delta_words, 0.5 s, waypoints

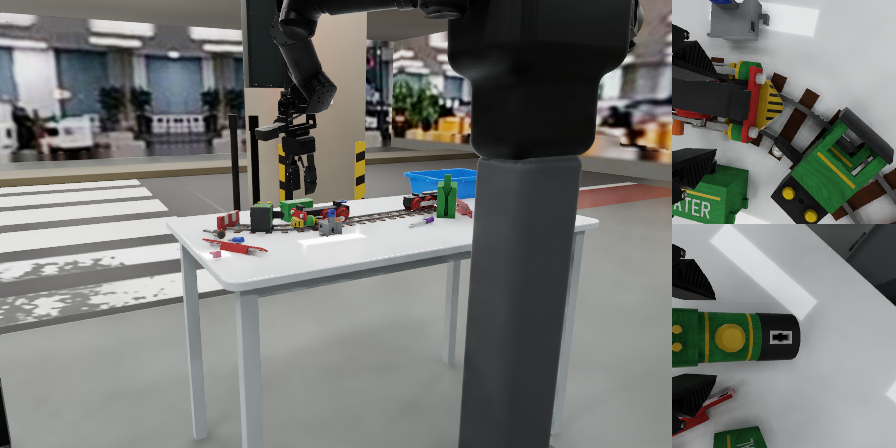R 495 246 1516, -8 97 -21, -93 0 37, 62. L -99 231 1395, 4 99 14, -66 -8 75, 56. Camera 344, 0 23 97, 100 0 0

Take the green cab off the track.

R tipaway 0 open 1 L left 60 up 1 near 30 tipaway 19 ccw 25 tipright 8 open 10
